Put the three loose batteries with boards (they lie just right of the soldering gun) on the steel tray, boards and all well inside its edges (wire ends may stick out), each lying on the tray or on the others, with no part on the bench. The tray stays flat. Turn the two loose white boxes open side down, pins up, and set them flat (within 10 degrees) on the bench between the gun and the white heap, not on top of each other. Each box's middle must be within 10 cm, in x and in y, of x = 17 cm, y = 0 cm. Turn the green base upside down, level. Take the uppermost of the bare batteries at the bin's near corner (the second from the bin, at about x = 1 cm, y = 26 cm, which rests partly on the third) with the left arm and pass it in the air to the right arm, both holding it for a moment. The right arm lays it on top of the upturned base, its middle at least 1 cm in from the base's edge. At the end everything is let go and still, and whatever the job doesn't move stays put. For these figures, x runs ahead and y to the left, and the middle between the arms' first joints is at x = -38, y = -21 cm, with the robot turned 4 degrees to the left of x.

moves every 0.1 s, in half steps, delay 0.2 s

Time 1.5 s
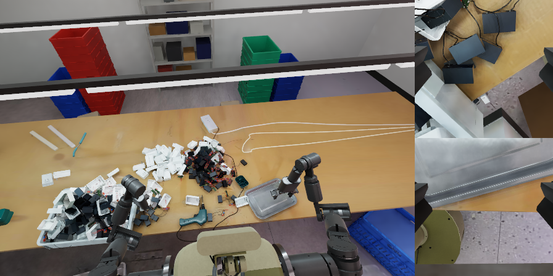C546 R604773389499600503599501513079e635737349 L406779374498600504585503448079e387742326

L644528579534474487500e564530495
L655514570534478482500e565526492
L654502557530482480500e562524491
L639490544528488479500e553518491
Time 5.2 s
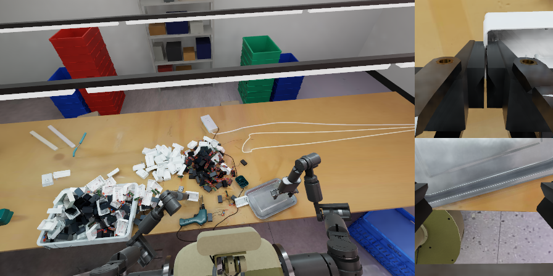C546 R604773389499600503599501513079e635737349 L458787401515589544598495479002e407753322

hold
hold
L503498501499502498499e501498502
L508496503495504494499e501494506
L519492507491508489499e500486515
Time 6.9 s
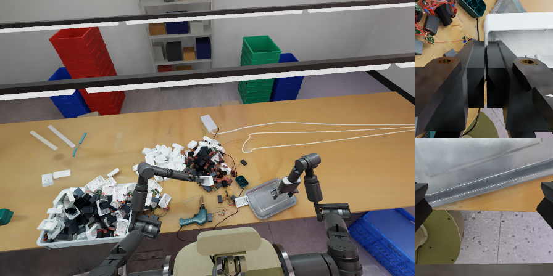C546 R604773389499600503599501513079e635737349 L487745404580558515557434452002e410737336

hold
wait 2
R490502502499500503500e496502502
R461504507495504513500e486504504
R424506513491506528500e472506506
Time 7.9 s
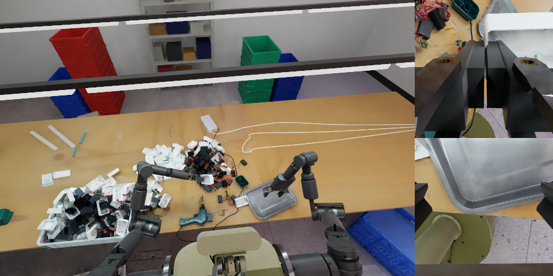C546 R586774392475597495597525506079e628738351 L487744404580558514557433452002e410736337

R311450521465524567500e428506507
R315432519458522568500e426502506
R326418523456524567500e425500504
R343412526453524561500e429500499
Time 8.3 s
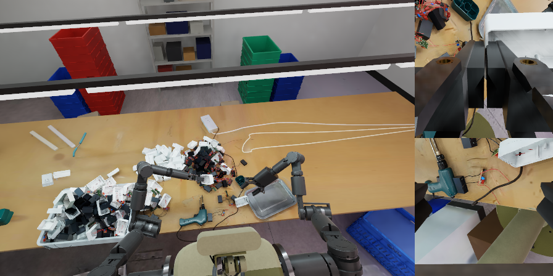C546 R547766397432571482573565479079e614740352 L487744404580558514557433452002e410736337

R368414528452522553500e436496499
R393424525453518546500e444494497
R416436523460514538500e452494496
R443454520469510528500e465496496
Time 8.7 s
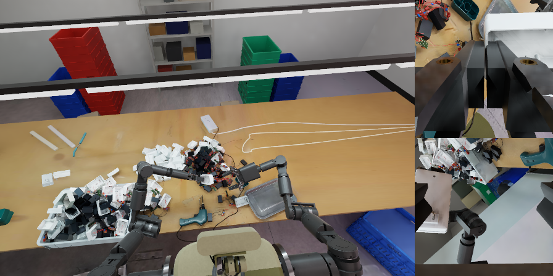C546 R516749403406528479535575444079e600739353 L487744404580558514557433452002e410736337

R467476511483506515500e481498498
R486490504494502505500e493500499
hold
hold
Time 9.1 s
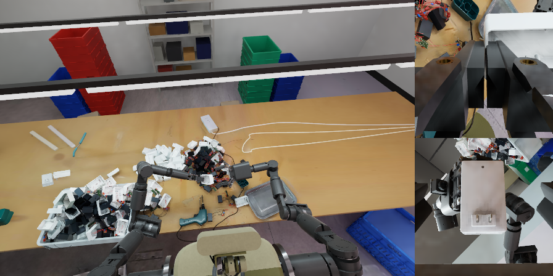C546 R505740406402508482519567428079e593738352 L487744404580558514557433452002e410736337

hold
hold
R476498491e485506491
R433488469501498502500e461514476
R423484463e454516473
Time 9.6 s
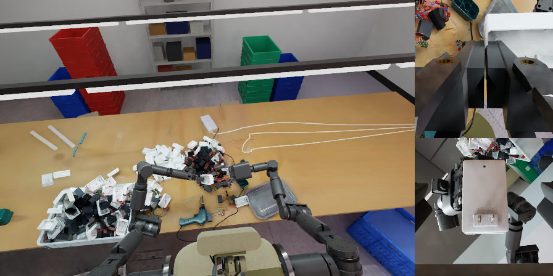C546 R504740406402507482518566427079e592738352 L487744404580558514557433452002e410736337

R462492480e475508485
R491500495
hold
hold
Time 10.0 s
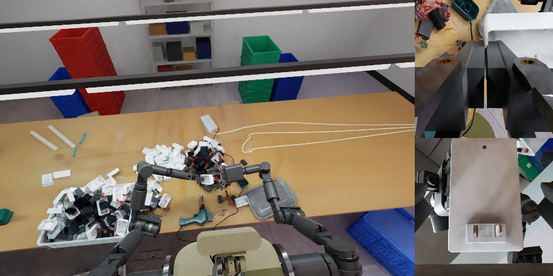C546 R493738401402506481518567428079e586740348 L487744404580558514557433452002e410736337

hold
R500500500500500500460
R500500500500500500460
R500500500500500500460
R500500500500500500460
R500500500500500500460
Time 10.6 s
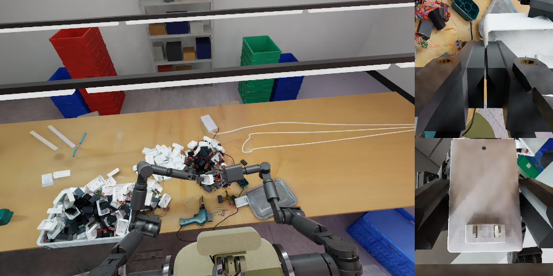C546 R493738401402506481518567428050e586740348 L487744404580558514557433452002e410736337

R500500500500500500460
hold
hold
hold
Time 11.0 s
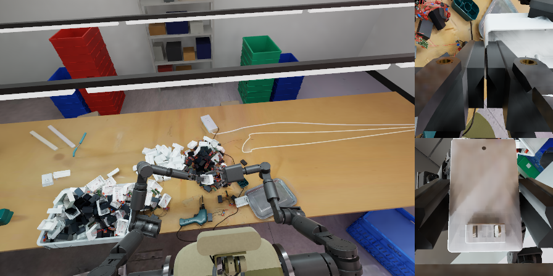C546 R493738401402506481518567428050e586740348 L487744404580558514557433452002e410736337

hold
hold
L500500500500500500525
L500500500500500500525
L500500500500500500521
L500500500500498500505
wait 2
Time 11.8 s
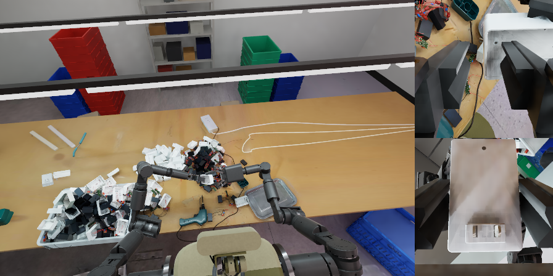C546 R493738401402506481518567428050e586740348 L487744404580558514557433452025e410736337

hold
L485490496
L469480494
L450464492500500500534
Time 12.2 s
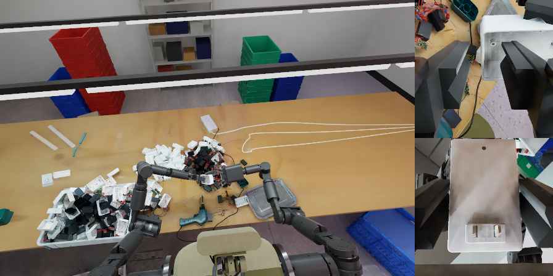C546 R493738401402506481518567428050e586740348 L487743404581557515556433451025e410736337

L435452488500500500534
L446462492500500500540e459480506
L460474494500500500525e466486502
L479486497500500500515
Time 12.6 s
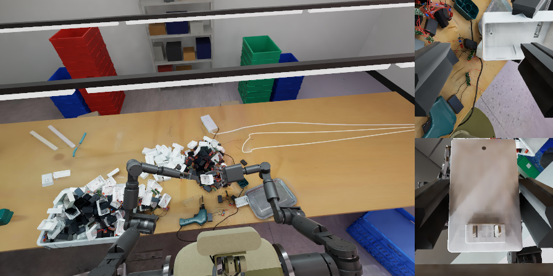C546 R493738401402506481518567428050e586740348 L476736402581557514556433452058e404733338

L496496500500500500505
hold
hold
hold
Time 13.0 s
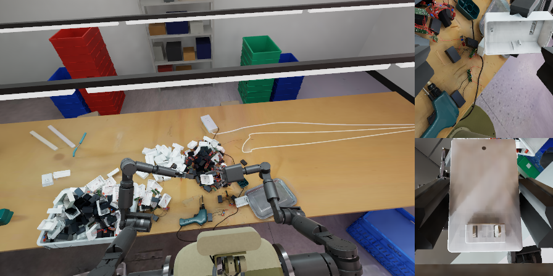C546 R493738401402506481518567428050e586740348 L472733401581557514556433452077e400731338

R492506497504500498490e497500499
R471526489514496492490e493498499
R443552478527492483490e485492500
R423578467541488475490e477488497
R417600459554482469490e475486498
R418616456566476465490e471482498
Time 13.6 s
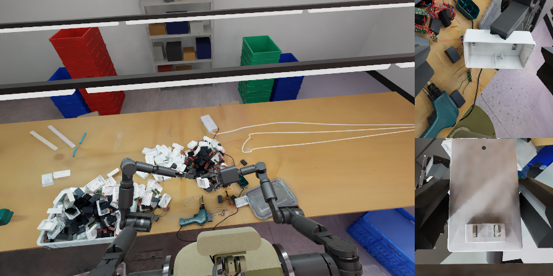C546 R485746398404518480527575440050e584739348 L472733401581557514556433452077e400731338

R427628461577468462490e469480499
R441628472586462463490e471476498
R458618491592458465490e472480497
R473608504594452466490e474480496
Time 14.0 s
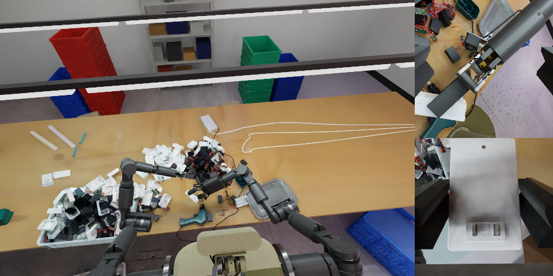C546 R468772389418554481556583493050e578735348 L472733401581557514556433452077e400731338

R481586520592448466490e475478498
R486564533587450469490e477478497
R488542536578452473490e481484498
R492526535564458477490e487486500
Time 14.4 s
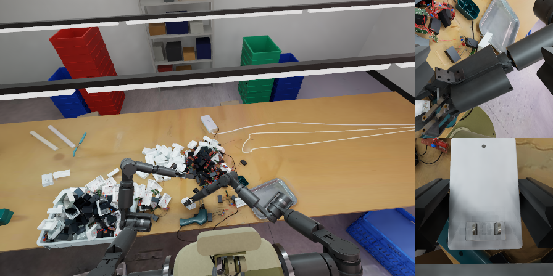C546 R463793391439579503561545565050e572730347 L472733401581557514556433452077e400731338

R493512528547470483490e491488500
R494504516527482492490e496494500
R496500506510492498490e500498500
hold
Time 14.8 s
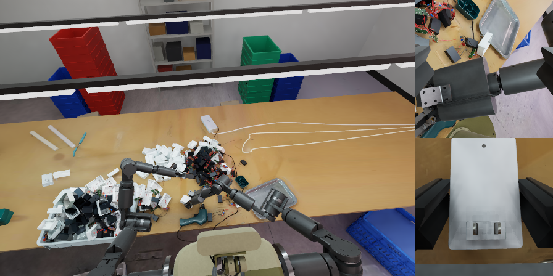C546 R461798398447582522543503590050e569728347 L472733401581557514556433452077e400731338

hold
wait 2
R500512500
R502524499
R502528499
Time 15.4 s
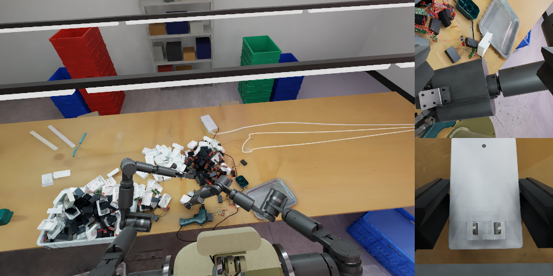C546 R460799398447582523541500591050e569727347 L472733401581557514556433452077e400731338

R500522500
R500516500
R500514500
R499508498500502500523
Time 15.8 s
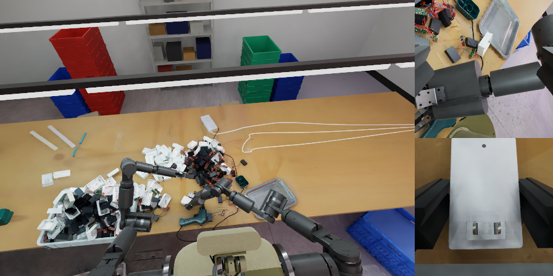C546 R461804399448582524541500591050e569729346 L472733401581557514556433452077e400731338

R499500498500502500523
R500500500500500500521
R500500500500500500508
hold
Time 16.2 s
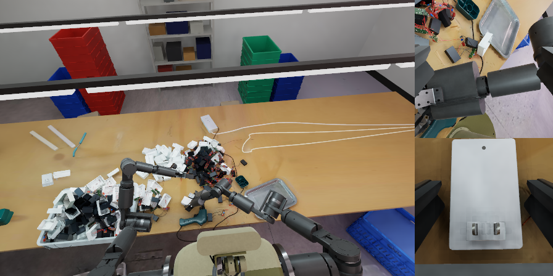C546 R461805399448582524542500591071e569729345 L472733401581557514556433452077e400731338

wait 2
R509484496
R520466491
R523438492
R523418494
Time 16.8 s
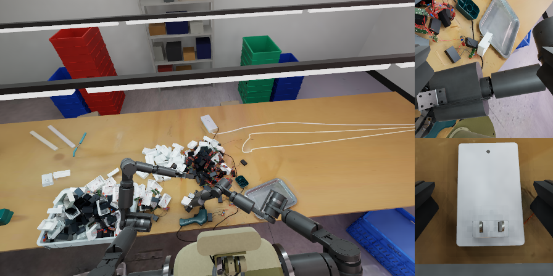C546 R461802397447582524542500591072e570729346 L472733401581557514556433452077e400731338

R515430495502500499506
R512452497500500500506e514474522
R506476499499500498505e509480516
R501494502
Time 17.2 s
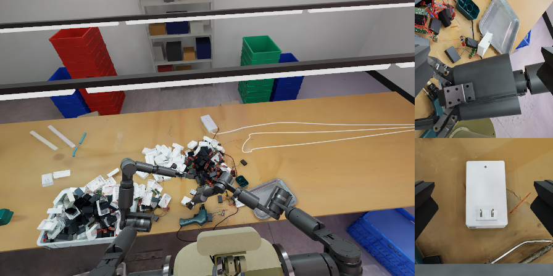C546 R465788396447582524542500591073e576728350 L472733401581557514556433452077e400731338

hold
hold
hold
R506500499e507504501
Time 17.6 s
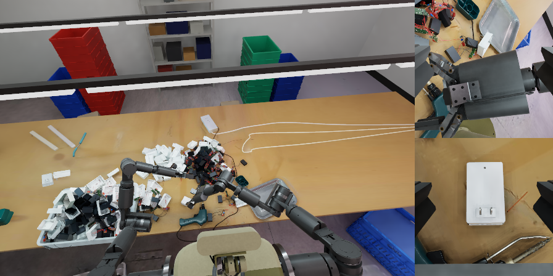C546 R466786396448582524542500591075e577726352 L472733401581557514556433452077e400731338

R521502497497504499500e513510500
R542504496494512496500e522518501
R564508495492518493500e530524499
R582508496492524493500e539530500
R602508497494530492500e549534497
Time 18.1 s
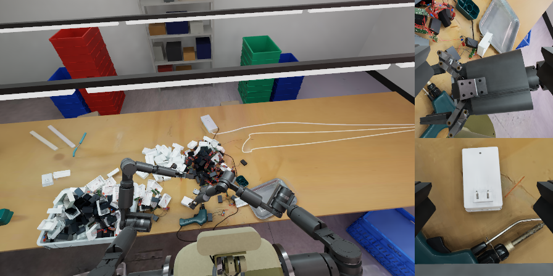C546 R472787395451584524547502588075e580728352 L472733401581557514556433452077e400731338

R616506498495534489500e552536494
R627504499495538489500e553536491
R639502500498542490500e559536489
R641496499501544493500e560534486
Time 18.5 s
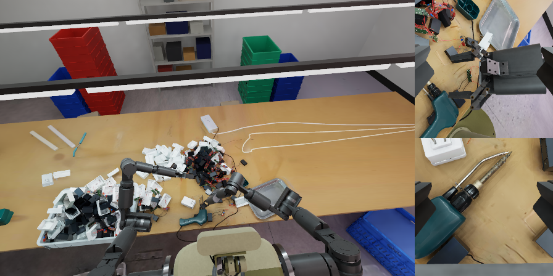C546 R495788394464588530567502574075e590735351 L472733401581557514556433452077e400731338

R640496497502546495500e557532485
R632492495505544496500e552526483
R617490492505538496500e543522484
R599490490503532497500e536516488
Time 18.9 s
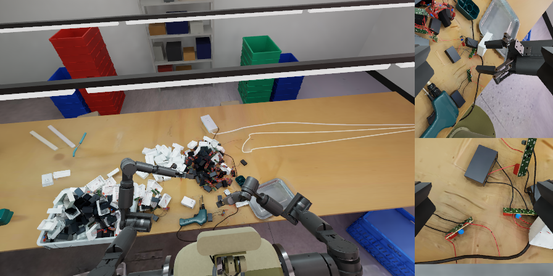C546 R528786393482589541590498543075e603743348 L472733401581557514556433452077e400731338

R573494491504524498500e526512490
R541496494504514498500e516508492
R514500498e505502497
hold
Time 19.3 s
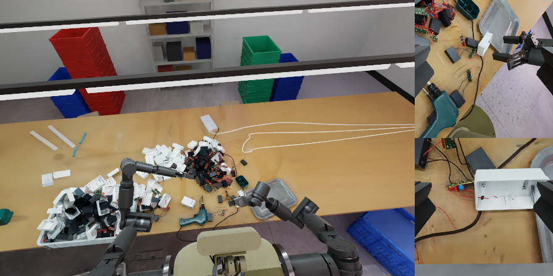C546 R543785392491588546596496526075e609746346 L472733401581557514556433452077e400731338

hold
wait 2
R489530505e499510489
R472590511e496530467
R472604506499500498500e494532463
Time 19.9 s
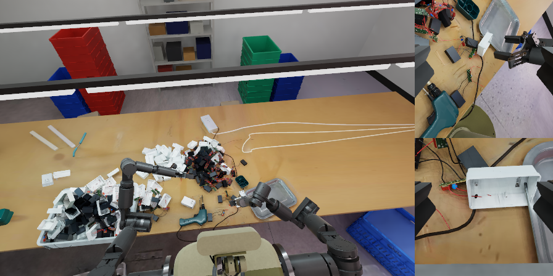C546 R544786392492588546597496525075e609746345 L472733401581557514556433452077e400731338

R485552500e494514483
R497512499
hold
hold
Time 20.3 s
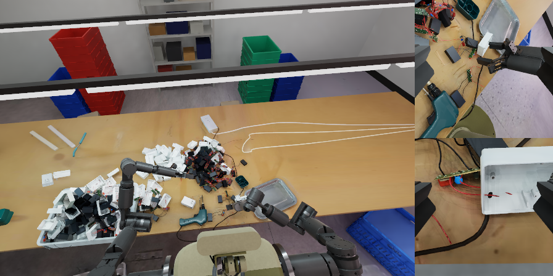C546 R540801393493589546597495525075e609751340 L472733401581557514556433452077e400731338

hold
R500500500500500500460
R500500500500500500460
R500500500500500500460
R500500500500500500460
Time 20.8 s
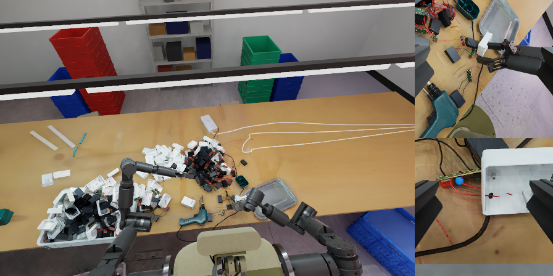C546 R540801393493589546597495525057e609751340 L472733401581557514556433452077e400731338

R500498500500500500473
R500500500500500500488
hold
hold
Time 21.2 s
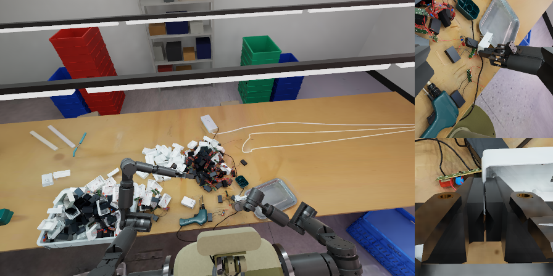C546 R540801393493589546597495525002e609751340 L472733401581557514556433452077e400731338

hold
R500484500
R500468500
R498448501
R498434501
R498446501
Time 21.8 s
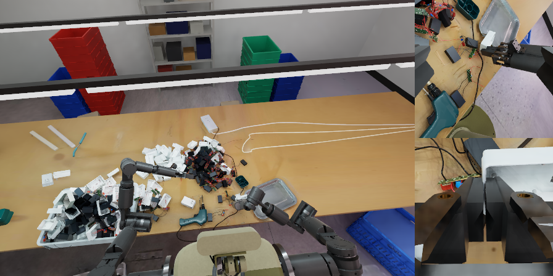C546 R540796393494588546597494524002e608749342 L472733401581557514556433452077e400731338

R498462501e493470528
R500482500e498478521
R501494502
hold
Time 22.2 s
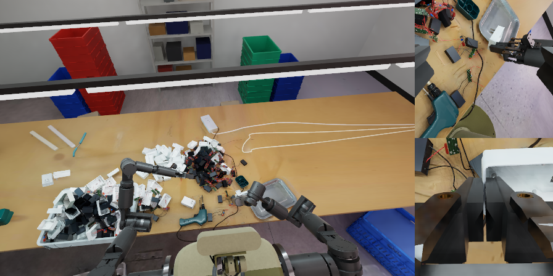C546 R539785394493588546597495524002e605744347 L472733401581557514556433452077e401731338

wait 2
L513502499491496489500e509516491
L541504494462484460500e533548472
L564508495429472427500e559582446
L557510505407466408500e578594425
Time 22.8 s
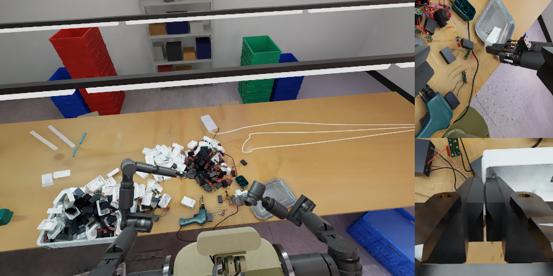C546 R539785394493588546597495525002e606744347 L474733401585552513552425459077e403734336

L533520515399466405500e586588414
L507528521412472419500e575568419
L496528515444482449500e547540445
L498514505480492481500e520516476
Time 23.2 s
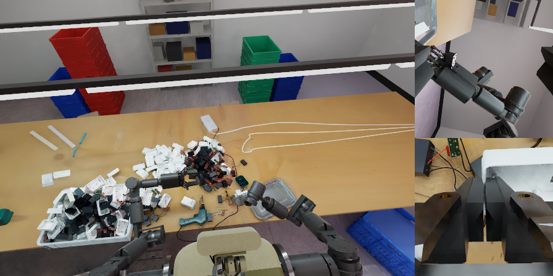C546 R539785394493588546597495525002e606744347 L484736403598500519495404528077e417750323

hold
hold
hold
hold
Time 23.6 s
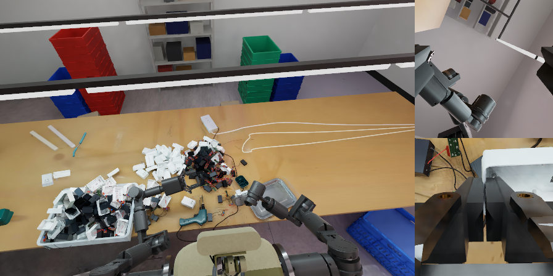C546 R539785394493588546597495525002e605743348 L484738404596488525478412543077e423755317

R494498501497498499498e495496503
R474488505494488501498e490488511
R447470509490474507498e485478520
R424448511488466512498e481468526
R405428508487458519498e475458531
R392404504488452527498e475452531
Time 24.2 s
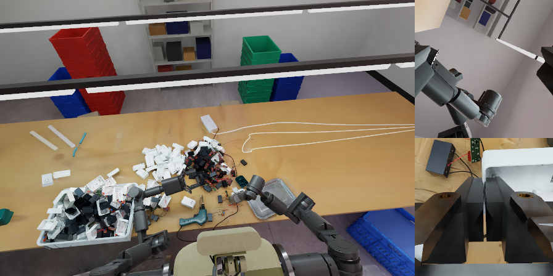C546 R532781395485591540593499538002e603740351 L484738404596488525478412543077e423755317

R386380502493450532498e473448532
R387362494497450537498e471446529
R399354491502454539498e474450525
R419362491505462535498e479454521
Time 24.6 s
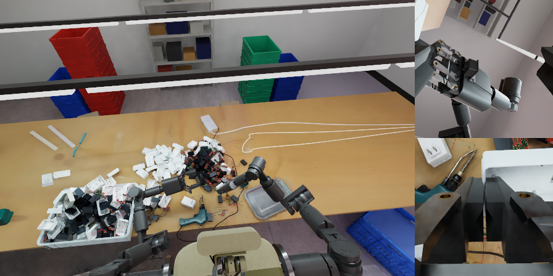C546 R509759396455586522570519568002e597730357 L484738404596488525478412543077e423755317

R442388489504472529498e484464514
R468430493503484516498e491478509
R488474499501494506498e495490504
R497496499
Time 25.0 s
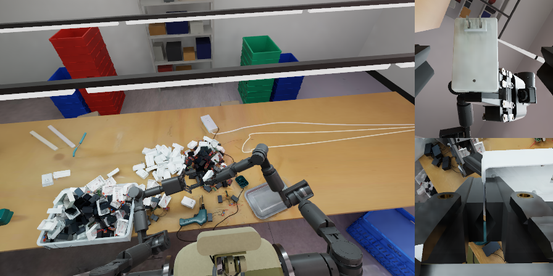C546 R493733394432573510545530584002e593721361 L484738404596488525478412543077e423755317

hold
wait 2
L523494498499502498500e516500497
L567478493500500496500e549500491
L574472493e557500485
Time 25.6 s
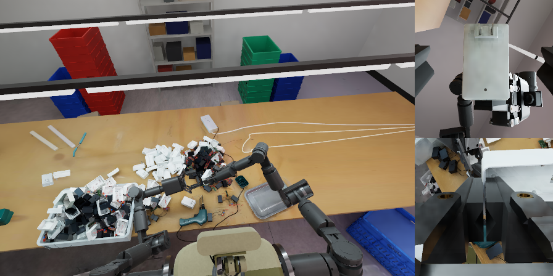C546 R492731393431572509543531585002e593720361 L485738404596488525478413543077e424755317

L538486496e528498494
L509498500
hold
hold
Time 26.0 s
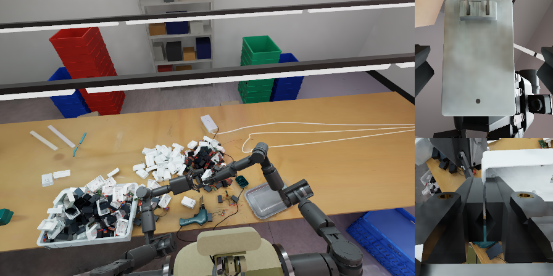C546 R492731393431572509543531585002e593720361 L495733403596485525476413542077e431754315

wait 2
L500500500499500498460
L500500500499500498460
L500500500500500500460
L500498500500500500460
